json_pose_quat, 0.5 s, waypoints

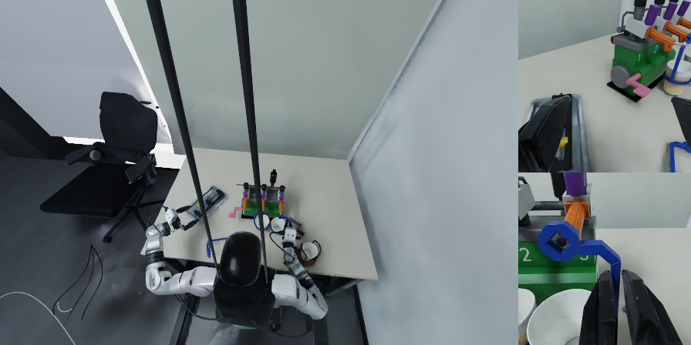R 298 -164 154, 100 1 -2, 1 -100 1, 7. L 272 280 200, 70 -70 -14, -71 -71 2, 81. Camera -124 -46 1026, 63 4 -77, 9 -100 2
{"right": {"position": [0.298, -0.164, 0.154], "rotation": [0.000, 0.713, 0.004, 0.701], "gripper": 0.007}, "left": {"position": [0.272, 0.280, 0.200], "rotation": [0.256, 0.700, -0.285, 0.602], "gripper": 0.081}}

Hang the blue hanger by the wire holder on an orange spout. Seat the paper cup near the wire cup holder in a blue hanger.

{"right": {"position": [0.313, -0.164, 0.149], "rotation": [-0.003, 0.716, 0.003, 0.698], "gripper": 0.000}, "left": {"rotation": [0.256, 0.701, -0.285, 0.602], "gripper": 0.082}}
